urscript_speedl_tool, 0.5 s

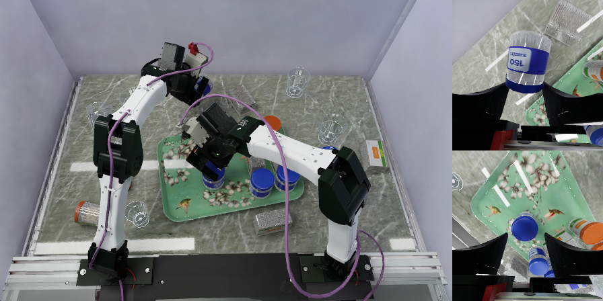R -22 844 461, -43 87 24, 48 -1 88, 86. L -107 851 725, 36 76 54, 81 3 -58, 71. Camera 962, 2 86 51, 100 -2 0

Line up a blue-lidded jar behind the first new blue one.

speedl(in_tool([-0.017, -0.001, 0.025, 0.00, 0.00, 0.00]), a=5) # right
rq_move(0) # right
speedl(in_tool([-0.006, 0.004, 0.009, 0.07, -0.02, -0.17]), a=5) # left
rq_move(165) # left
